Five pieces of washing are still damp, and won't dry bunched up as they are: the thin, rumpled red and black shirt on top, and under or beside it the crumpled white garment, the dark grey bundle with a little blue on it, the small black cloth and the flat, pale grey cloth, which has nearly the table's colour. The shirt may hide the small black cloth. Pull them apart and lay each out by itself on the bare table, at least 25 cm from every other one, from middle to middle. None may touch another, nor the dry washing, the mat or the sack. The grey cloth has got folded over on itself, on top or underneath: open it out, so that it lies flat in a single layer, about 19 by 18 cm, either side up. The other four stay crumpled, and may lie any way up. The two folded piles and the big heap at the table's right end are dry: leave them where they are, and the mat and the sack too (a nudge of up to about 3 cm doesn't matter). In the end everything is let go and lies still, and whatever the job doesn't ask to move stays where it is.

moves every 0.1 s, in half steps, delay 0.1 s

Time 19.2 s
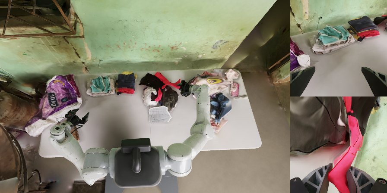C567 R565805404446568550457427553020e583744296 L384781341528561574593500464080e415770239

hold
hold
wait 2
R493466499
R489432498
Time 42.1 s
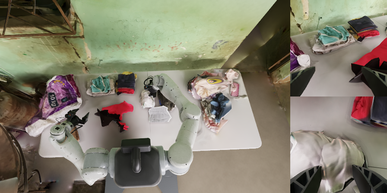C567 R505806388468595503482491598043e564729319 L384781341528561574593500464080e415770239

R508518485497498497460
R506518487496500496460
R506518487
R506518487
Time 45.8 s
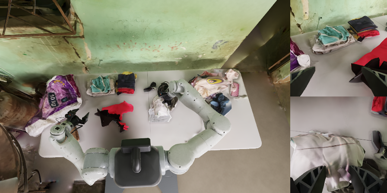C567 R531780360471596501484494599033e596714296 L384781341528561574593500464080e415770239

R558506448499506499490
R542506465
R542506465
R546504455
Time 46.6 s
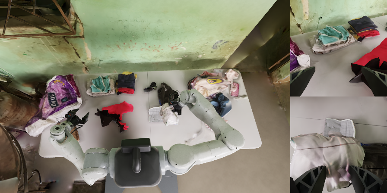C567 R547781344471596502487494599033e606709276 L384781341528561574593500464080e415770239

R558508445497506497490
R544506464
R539504463
R546504453
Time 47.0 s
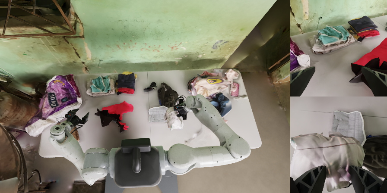C567 R556782336472596502489495599033e608705265 L384781341528561574593500464080e415770239

R558508445499506499490
R542506463499506499490
R541506461
R546506453499502499490
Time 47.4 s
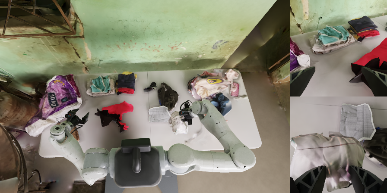C567 R564783328472596502490495599033e608701254 L384781341528561574593500464080e415770239

R558508445497506497490
R539506463
R538514464
R543522455
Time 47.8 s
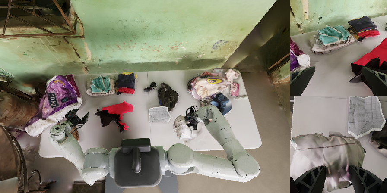C567 R572785320472596502491496600033e607697245 L384781341528561574593500464080e415770239

R554526446497504497490
R539516463498506496490
R534526469
R532544464
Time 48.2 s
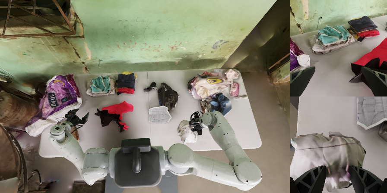C567 R580789312473596502493495600032e606694240 L384781341528561574593500464080e415770239

R536550460
R527532470
R520528478
R518530484
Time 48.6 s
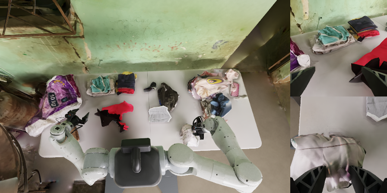C567 R585797307473596502493496600032e605692239 L384781341528561574593500464080e415770239

R516530482e502492513
R512524487e502492513
R506516487
R504514493
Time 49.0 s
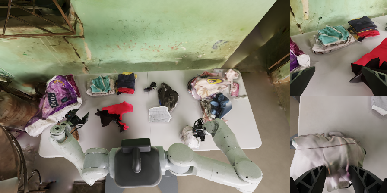C567 R587801304474596502494496600032e605692240 L384781341528561574593500464080e415770239

R503514497
R501516496
R500514497
R503514497
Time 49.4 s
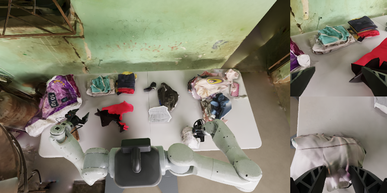C567 R587804304473596502494496600032e606692241 L384781341528561574593500464080e415770239

R503512497
R503512497
R503508497
R501506496
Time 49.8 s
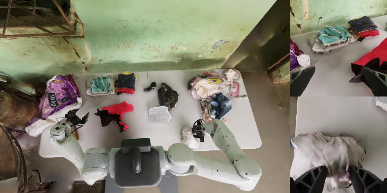C567 R588805304474596502494496600032e606693242 L384781341528561574593500464080e415770239

R501504496
R501504496
R501504496
R501504496
R501504496
R501504496
R501504496499500499540
R501504496499500499540
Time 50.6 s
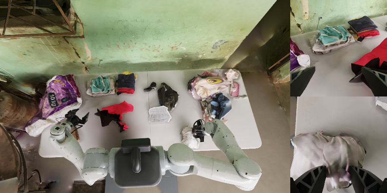C567 R588806304474596502494496600039e606693242 L384781341528561574593500464080e415770239

R500504497499500501540
R500502497500500500521
R501500499500500500507
hold
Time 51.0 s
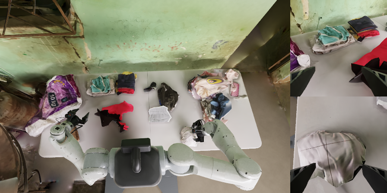C567 R588806304474596502493497600079e606693242 L384781341528561574593500464080e415770239

hold
hold
hold
R506476500
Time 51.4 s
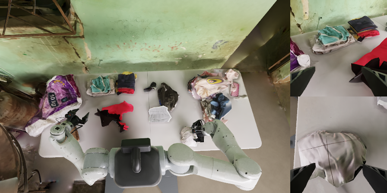C567 R588806304473596502493497600079e606692241 L384781341528561574593500464080e415770239

R513452501
R512424511504494496500
R508408515507488493500
R496414526511480491500
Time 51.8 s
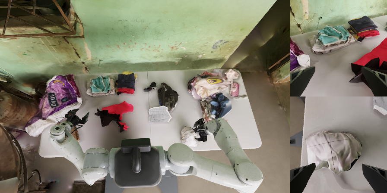C567 R589792305476597501488496599079e604690237 L384781341528561574593500464080e415770239

R486428530512474487500
R481446526511476488500
R483458522510482492500
R492478512504490496500
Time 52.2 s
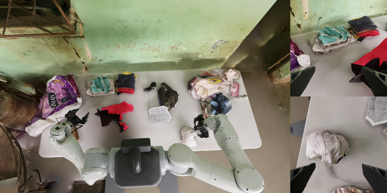C567 R587781309483598504473491596079e603688233 L384781341528561574593500464080e415770239

R497494506e499492504
Re499490504
hold
hold
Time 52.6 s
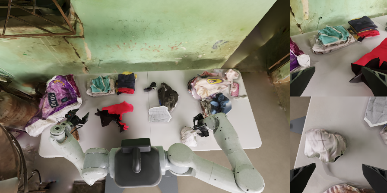C567 R587780310484599504471491595079e603687234 L384781341528561574593500464080e415770239

hold
hold
R496502507501498501500e503504503
R486510525506490503500e511518515
R474524549510478504500e520538534
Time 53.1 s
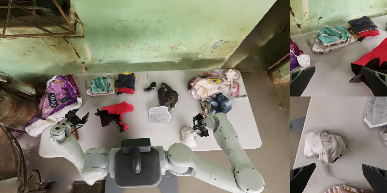C567 R586781312483598505468489594079e604690236 L384781341528561574593500464080e415770239

R460532574513468506500e525554558
R442534596516458506500e526562581
R427534612519450503500e523564602
R414530622520442499500e513560620
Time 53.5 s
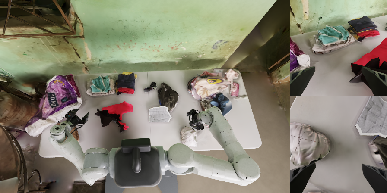C567 R576789328478597509444480580079e607699250 L384781341528561574593500464080e415770239

R406520628521436495500e499548635
R401508629522432488500e484530642
R402502619520432481500e470514643
R411482622522434476500e460492636
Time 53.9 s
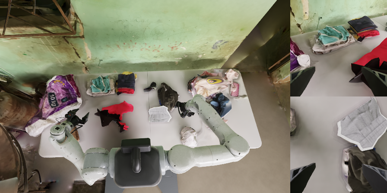C567 R559793351482598511412479543079e606706275 L384781341528561574593500464080e415770239

R423470614521440474500e451478623
R438466598520448472500e448470602
R452464583516456474500e451466580
R465470563512468478500e459470560
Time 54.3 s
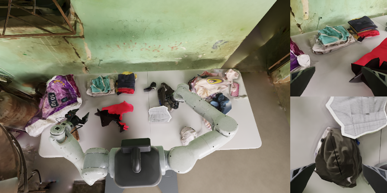C567 R547788370495598519400494504079e598703295 L384781341528561574593500464080e415770239

R478478539509482487500e475480534
R491490516505492494500e489492512
R500498506
hold
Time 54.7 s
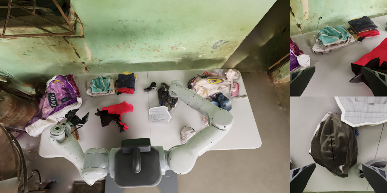C567 R545786375499597523400500496079e593700302 L384781341528561574593500464080e415770239

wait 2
R503526508499496499500
R506552517496494499500
R508570515494494497500
R506570514494494497500
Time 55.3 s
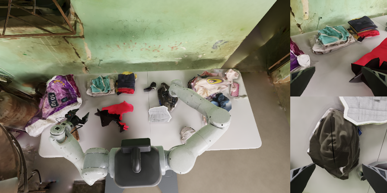C567 R546793379499598522400501493079e591702304 L384781341528561574593500464080e415770239

R503562508494494497500
R502552507
R500544506
R502536504
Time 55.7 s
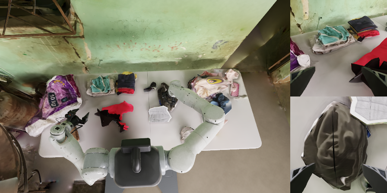C567 R546803381499598520401501490079e587706308 L384781341528561574593500464080e415770239

R501524501e488498510
R499520501e488496510
R499512507
R499512507
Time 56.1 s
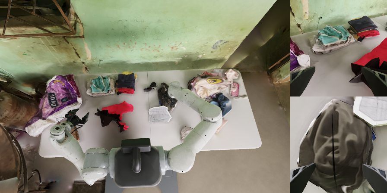C567 R546808381499598519401501490079e585707310 L384781341528561574593500464080e415770239

R501516501
R500514500
R500514500
R500516500
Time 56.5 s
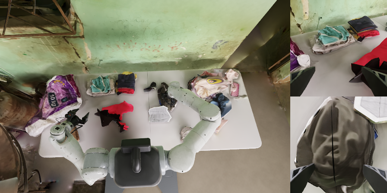C567 R546809382499598520401501490079e584708311 L384781341528561574593500464080e415770239

R501516499
R501512496497498500460
R501510496497498500460
R507508495499500499460
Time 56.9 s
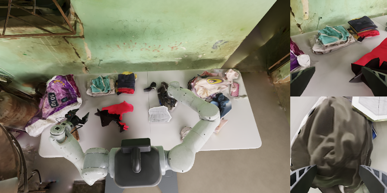C567 R545810383498598520401500489049e584708311 L384781341528561574593500464080e415770239

R508512491497502497460
R508512491497502497464
R511512491497500497477
R511512491499500499478
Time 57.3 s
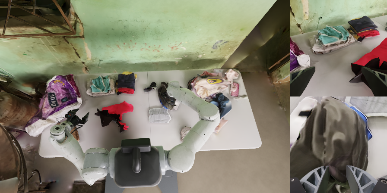C567 R545810383498598520401500489023e584708312 L384781341528561574593500464080e415770239

R509512490499500499478
R509512490
R509512490e497496503
R509512490
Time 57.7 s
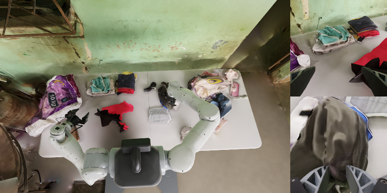C567 R545810383497598520401500489023e584708312 L384781341528561574593500464080e415770239

R508510491
R508512491
R508512491
R508512491
R508512491
R527492492
